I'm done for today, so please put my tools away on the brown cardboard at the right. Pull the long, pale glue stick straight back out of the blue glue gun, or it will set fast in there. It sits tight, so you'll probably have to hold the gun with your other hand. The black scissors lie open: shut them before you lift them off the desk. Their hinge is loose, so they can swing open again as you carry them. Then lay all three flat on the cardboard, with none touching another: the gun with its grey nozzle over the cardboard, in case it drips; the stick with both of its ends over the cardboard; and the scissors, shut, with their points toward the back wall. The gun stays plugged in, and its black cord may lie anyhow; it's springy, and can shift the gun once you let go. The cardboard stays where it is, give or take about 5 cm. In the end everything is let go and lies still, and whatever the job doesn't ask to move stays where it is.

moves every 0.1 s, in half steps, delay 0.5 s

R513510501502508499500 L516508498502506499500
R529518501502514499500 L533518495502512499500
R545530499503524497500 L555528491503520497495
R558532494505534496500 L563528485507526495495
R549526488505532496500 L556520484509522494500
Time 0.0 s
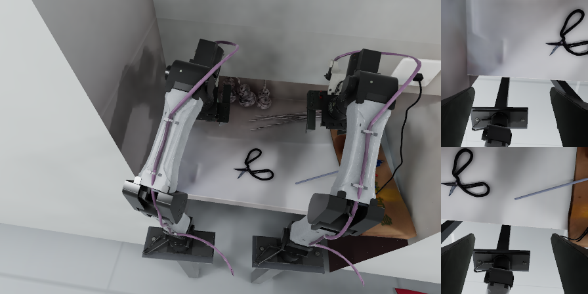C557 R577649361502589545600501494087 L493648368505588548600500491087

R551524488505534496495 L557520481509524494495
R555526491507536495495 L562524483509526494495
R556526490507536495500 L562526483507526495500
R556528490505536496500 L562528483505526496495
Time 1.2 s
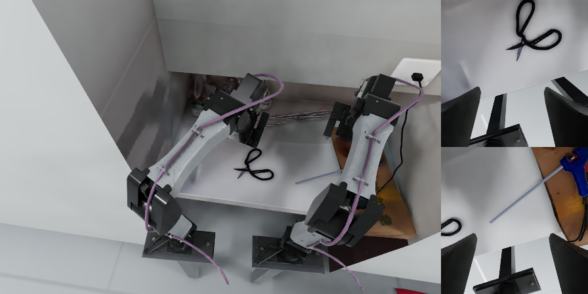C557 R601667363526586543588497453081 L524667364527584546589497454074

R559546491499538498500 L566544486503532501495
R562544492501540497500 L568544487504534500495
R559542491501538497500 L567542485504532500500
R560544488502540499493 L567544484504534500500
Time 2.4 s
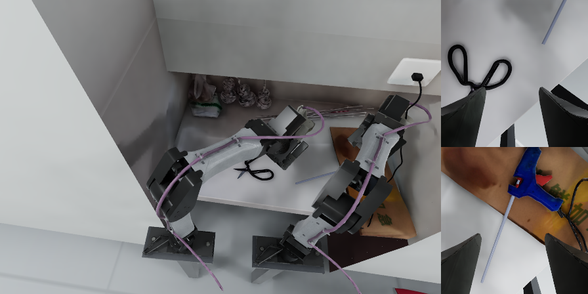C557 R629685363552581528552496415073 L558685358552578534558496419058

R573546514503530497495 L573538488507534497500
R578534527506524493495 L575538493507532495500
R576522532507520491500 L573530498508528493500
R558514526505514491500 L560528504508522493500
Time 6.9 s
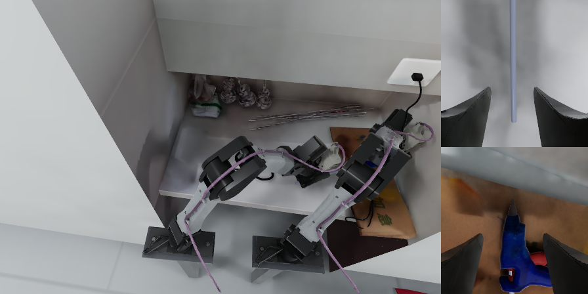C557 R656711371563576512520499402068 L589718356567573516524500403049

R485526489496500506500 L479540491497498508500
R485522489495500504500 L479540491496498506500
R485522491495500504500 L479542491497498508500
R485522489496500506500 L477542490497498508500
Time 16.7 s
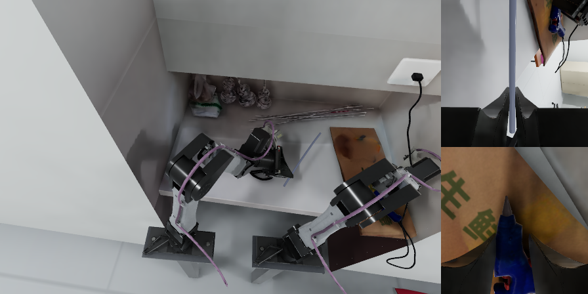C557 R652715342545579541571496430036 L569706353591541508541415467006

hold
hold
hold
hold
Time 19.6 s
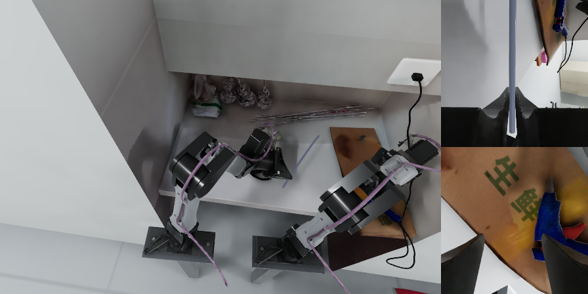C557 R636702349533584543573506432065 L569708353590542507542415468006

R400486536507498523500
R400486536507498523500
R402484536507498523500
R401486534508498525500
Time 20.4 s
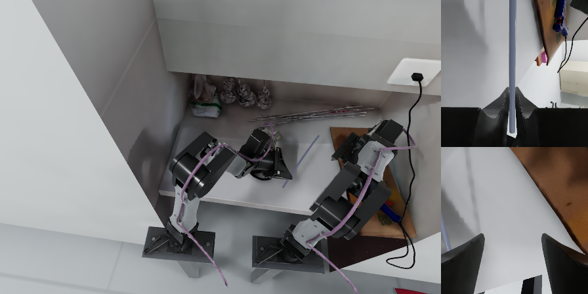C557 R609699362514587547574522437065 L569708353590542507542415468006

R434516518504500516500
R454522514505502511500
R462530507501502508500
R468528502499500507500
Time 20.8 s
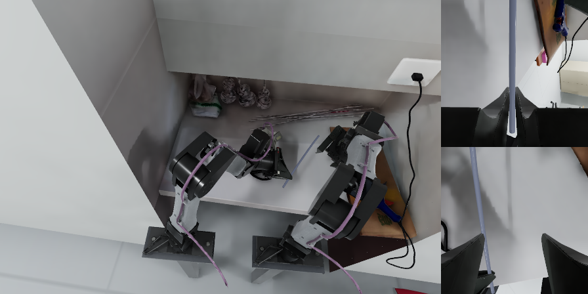C557 R595698368504587549574531440065 L569708353590542507542415468006

R472526501499500507500
R478526500
R480528498
R480528498
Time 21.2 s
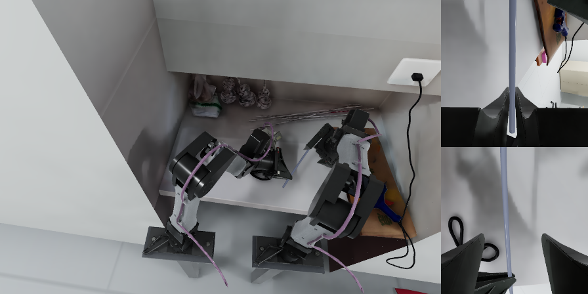C557 R589701372500586551572536440065 L569708353590542507542415468006

R478528498
R480524498
R483518494
R485514495
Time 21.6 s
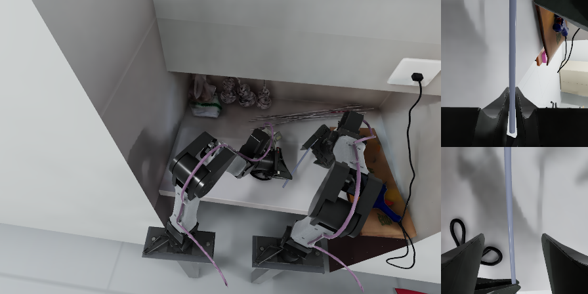C557 R587704373499586551571537440065 L569708353590542507542415468006

R487512495
R487512495
R487512495
R490508496
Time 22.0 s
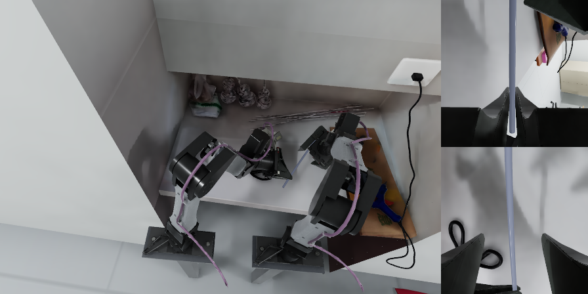C557 R586706373498586551571537440065 L569708353590542507542415468006

R495504498
hold
hold
hold
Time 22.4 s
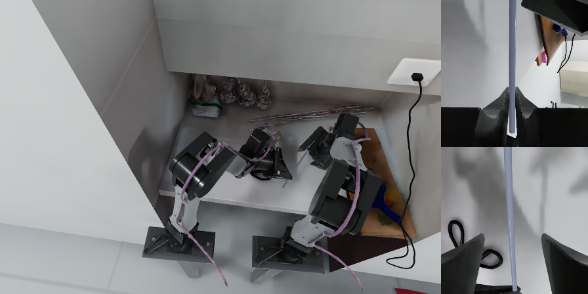C557 R585707373498586551571537440065 L569708353590542507542415468006

R500500500500500500460
R500500500500500500460
R500500500500500500460
R500500500500500500473
R500500500500500500483
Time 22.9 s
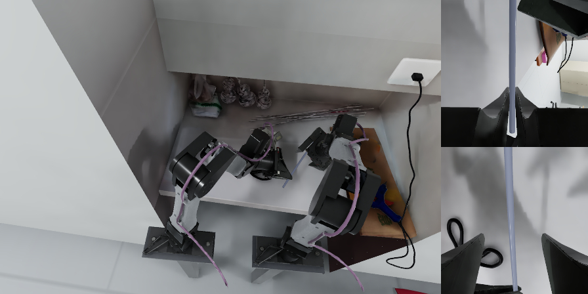C557 R584707373497586550571537440065 L569708353590542507542415468006

R500500500499500498494
R500500500499500498494
R500500500500500500494
hold
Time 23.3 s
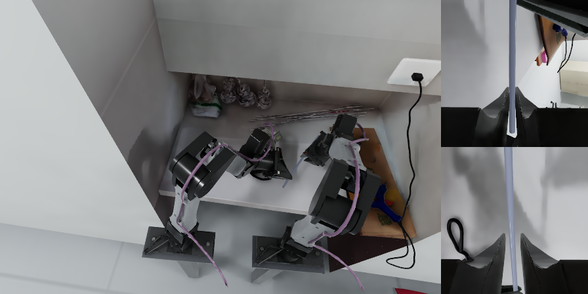C557 R584707373497586550571537440006 L569708353590542507542415468006

hold
hold
hold
R500500500500500500514
R502500499500500500510
R502500499500500500506
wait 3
R500502500501496497500
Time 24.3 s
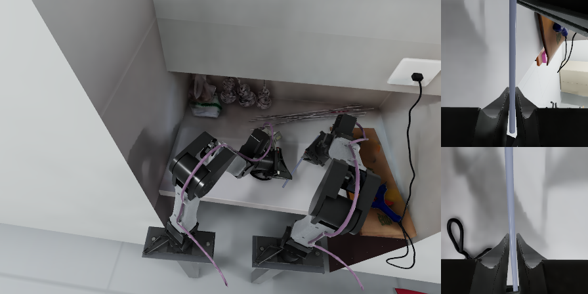C557 R584707373497586550571537440016 L569708353590542507542415468006

R498506501501494497500
R496508502501494497500
R496510502
R496508502
R496506502
R496502502
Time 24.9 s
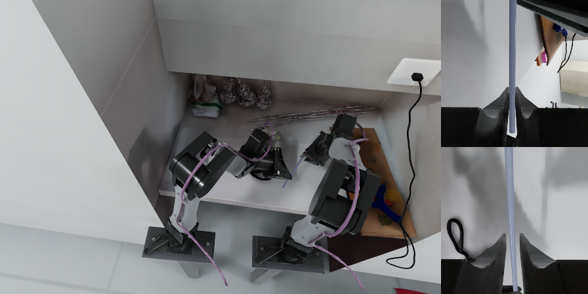C557 R584708373497586550571537440015 L569708353590542507542415468006

R496502502
R496502502
R496502502500496500485
R496500502500496500485
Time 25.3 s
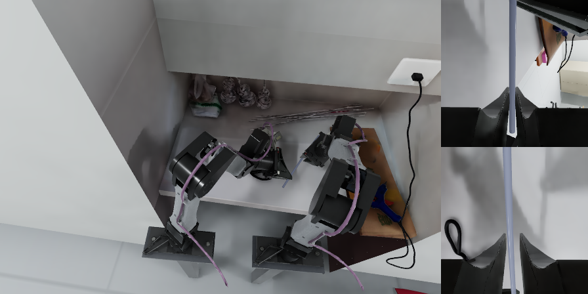C557 R584709373497586551571537440015 L569708353590542507542415468006

R497500499500498500494
R500500500500500500494
R500500500500500500494
hold
hold
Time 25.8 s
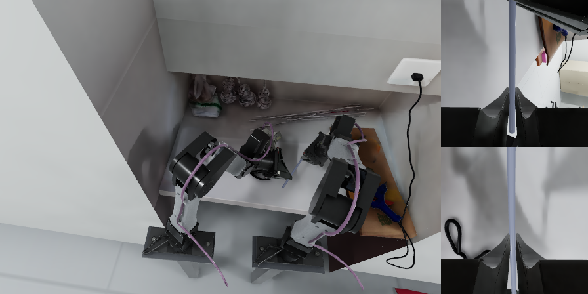C557 R584709373497586551572537442006 L569708353590542507542415468006

hold
hold
L500500500501500502540
L500500500501500502540
L501498502500498500527
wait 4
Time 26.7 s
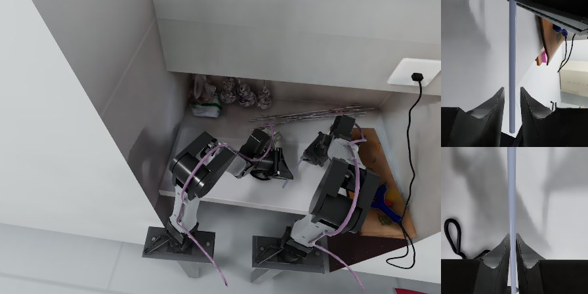C557 R584709373497586551572537442006 L569709353590542507542415468044

R512496514 L484486498
R527494528499498498494 L465474495
R549490536500492494494 L448450495503498503500
R567478537501486487494 L444428499510496503500
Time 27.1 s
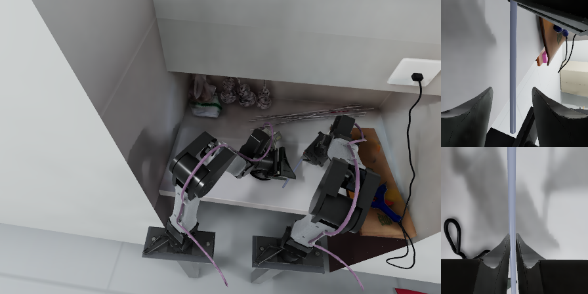C557 R584709373497586551572537442006 L569709353590543507542415468045

R573476531500482485494 L448420500515498500500
R581480523499476481494 L460416503522494506500
R589484516497470477494 L468420507524488516500
R580484511498472479494 L483422518528486515500
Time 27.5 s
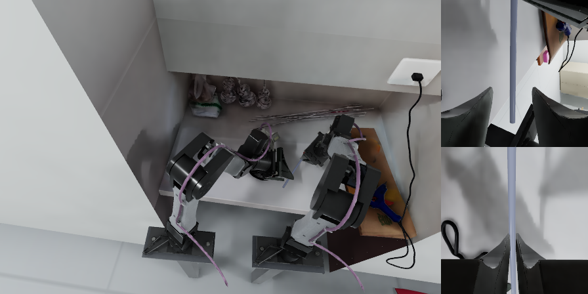C557 R585711375495588548573535442006 L564708353588546508546416472045

R584484509499470477494 L489404532535482512500
R588486509496468474494 L485402528535480516500
R581486508496472476494 L486416523530482516500
R581488503496472476494 L476412525531482513500
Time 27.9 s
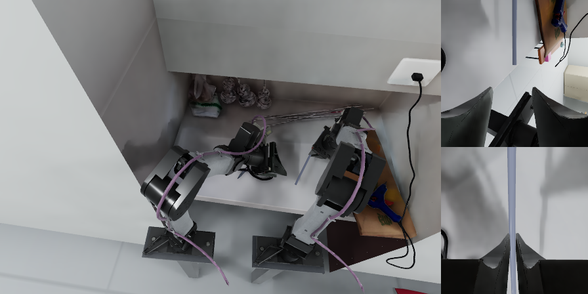C557 R596710379496590544581528449006 L555697351584553512554420472045

R583488503496472476494 L462416522528482517500
R586488504495472476494 L456416520528482517500
R585488502495472476494 L453410517532484515509
R583488503495472476494 L445416514529484514509
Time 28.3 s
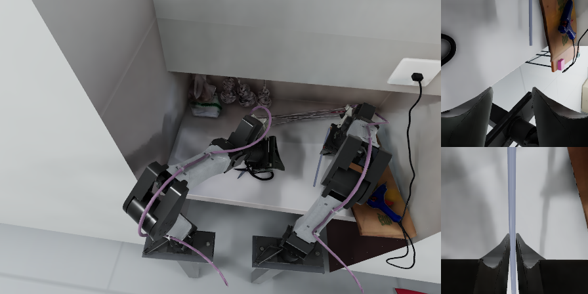C557 R606710380498591541591519462006 L552685352577558525563430467045

R585488502495472476494 L435420511529484514505
R565488501496480480494 L458436513523488508500
R558500500497484482494 L454438510523490508506
R556510499496484484494 L443440508521488513506
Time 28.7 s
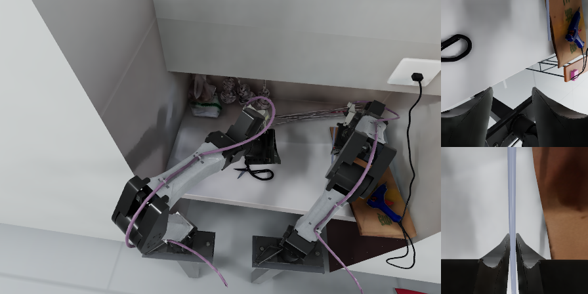C557 R616711380501593537596509475006 L545675353568564537574441467049

R563516500496484484494 L429430505523486514500
R554508500499490487494 L449434512522488506500
R541506500503494490494 L447436513523488508505
R532508504503498492494 L438442508518486512505
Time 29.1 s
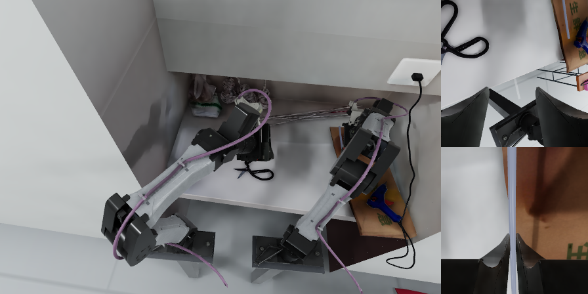C557 R624711380505594534599500488006 L537667352561565546580449467056

R527518502502500495494 L427434506521484515500
R519518494 L447440509521488509500
R515514489 L445440507521490509506
R513508488 L434444503519488514506
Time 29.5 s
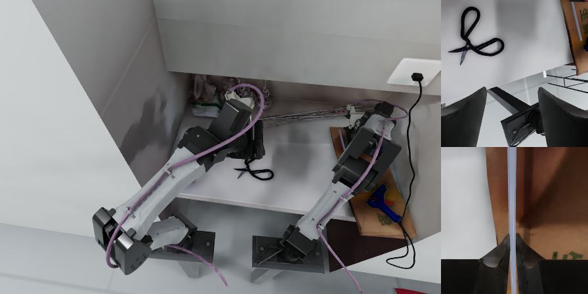C557 R629715380506594532600495495006 L528660351553566553585457468061

R513506488 L425436502519486516500
R513506488 L446442505519490510500
R513506488 L443444504520490511506
R511506491 L435448500517488515506
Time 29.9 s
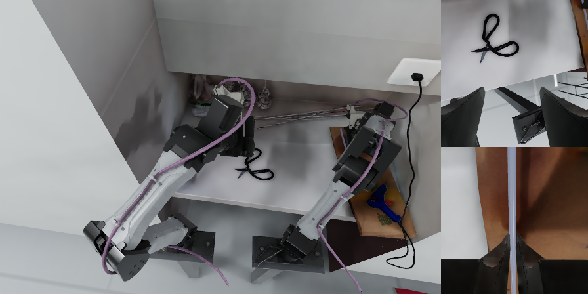C557 R631717381508594534600493497006 L519653351546565561589465471066

R507504495 L424438499519486516500
L444446501518490512500
L444448499518490512505
L436446496517488515505
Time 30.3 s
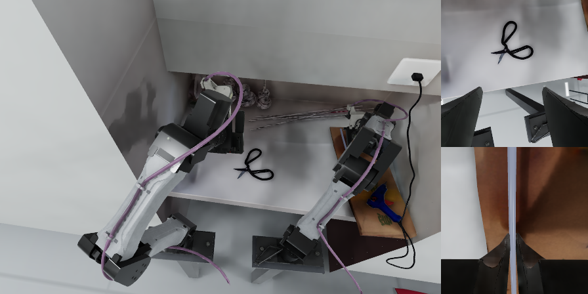C557 R632717381508594534600493496006 L509646351538564567593473474072

L425438496518486518500
L447452498515492515500
L452458498514494514506
L452464498511494515506
